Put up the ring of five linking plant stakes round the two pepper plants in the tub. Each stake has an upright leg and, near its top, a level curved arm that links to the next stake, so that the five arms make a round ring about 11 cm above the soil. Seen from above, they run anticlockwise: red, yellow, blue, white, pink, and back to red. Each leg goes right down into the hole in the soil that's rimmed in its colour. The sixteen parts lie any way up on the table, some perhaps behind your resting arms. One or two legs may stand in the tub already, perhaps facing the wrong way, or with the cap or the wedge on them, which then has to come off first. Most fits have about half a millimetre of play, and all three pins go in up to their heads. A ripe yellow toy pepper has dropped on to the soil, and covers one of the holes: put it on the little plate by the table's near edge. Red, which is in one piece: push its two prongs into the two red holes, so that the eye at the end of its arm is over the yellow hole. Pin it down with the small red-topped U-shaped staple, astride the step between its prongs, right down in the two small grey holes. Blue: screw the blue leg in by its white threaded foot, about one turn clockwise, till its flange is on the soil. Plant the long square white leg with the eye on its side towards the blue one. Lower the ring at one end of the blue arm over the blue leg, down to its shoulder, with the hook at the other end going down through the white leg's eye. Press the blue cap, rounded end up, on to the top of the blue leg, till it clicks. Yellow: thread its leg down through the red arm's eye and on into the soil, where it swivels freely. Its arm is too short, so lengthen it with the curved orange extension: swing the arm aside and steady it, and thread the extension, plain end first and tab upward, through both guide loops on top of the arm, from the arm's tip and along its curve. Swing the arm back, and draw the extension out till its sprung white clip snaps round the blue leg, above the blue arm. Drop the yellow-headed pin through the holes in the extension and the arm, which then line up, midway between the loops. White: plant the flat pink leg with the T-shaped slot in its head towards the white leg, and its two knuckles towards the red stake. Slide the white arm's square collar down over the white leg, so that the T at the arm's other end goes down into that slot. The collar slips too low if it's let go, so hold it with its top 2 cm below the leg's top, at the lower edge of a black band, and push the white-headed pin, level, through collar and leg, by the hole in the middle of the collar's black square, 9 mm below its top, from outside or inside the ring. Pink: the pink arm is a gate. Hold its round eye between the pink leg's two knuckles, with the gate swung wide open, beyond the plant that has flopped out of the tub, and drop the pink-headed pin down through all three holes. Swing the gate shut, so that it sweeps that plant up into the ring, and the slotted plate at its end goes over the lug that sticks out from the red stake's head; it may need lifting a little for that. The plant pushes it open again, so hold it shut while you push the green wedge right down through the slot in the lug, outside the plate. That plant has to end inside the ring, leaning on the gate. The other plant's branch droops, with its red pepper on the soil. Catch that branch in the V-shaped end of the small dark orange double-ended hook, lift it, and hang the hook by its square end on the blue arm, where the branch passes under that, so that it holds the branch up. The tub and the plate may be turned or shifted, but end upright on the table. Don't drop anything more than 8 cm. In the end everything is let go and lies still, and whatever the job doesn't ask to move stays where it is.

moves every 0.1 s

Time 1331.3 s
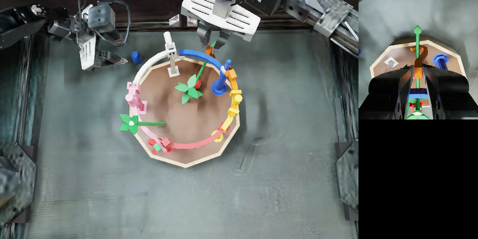C578 R514644317491598484411499545010 L461664326567574503494501600046

R500489501
R500488501
R499486501
R499487500
R499486501
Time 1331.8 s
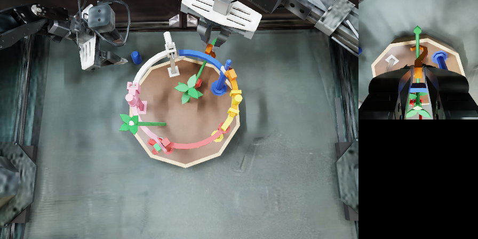C578 R514642317492598484411500545010 L461664326567574503494501600046

R499485500
R499487500
R500486500
R499486499
R498486499
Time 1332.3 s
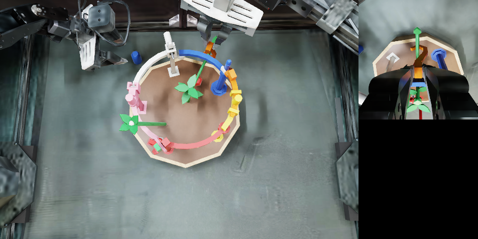C578 R514639317492598484411500545010 L462664326567574503494501600046

R499485499
R499484499
R499486499
R498485499
R498484498
